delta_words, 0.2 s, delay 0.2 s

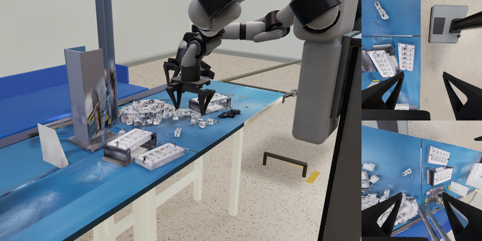R -12 354 1239, -23 88 -41, -50 -47 -73, 89. L 30 356 1010, 0 100 -1, 82 0 -57, 89. Camera 537, 0 36 93, 100 -1 0

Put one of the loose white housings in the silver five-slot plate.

R right 7 down 27 near 24 tipaway 14 ccw 10 tipright 5 close 1 L right 0 close 1
